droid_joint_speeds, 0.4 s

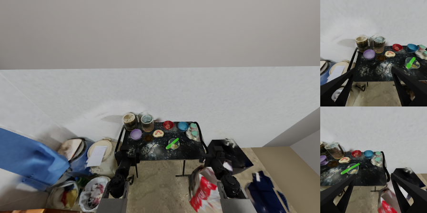R joints 31 -3 -2 125 -4 -27 1, 443 -239 266, 93 1 -38, 1 -100 -1, 89. L joints -31 4 2 -125 4 26 -1, 447 241 267, 93 0 -37, 0 -100 0, 89. Torso joints -88. Base. Camera 157 59 896, 74 0 -67, 0 -100 0

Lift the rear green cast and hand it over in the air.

[0.00, 0.00, 0.00, 0.00, 0.00, 0.00, 0.00, 0.01, 0.00, 0.00, 0.00, 0.00, 0.00, 0.00, 0.00, 0.01, 0.000, 0.044, 0.023, 0.000]
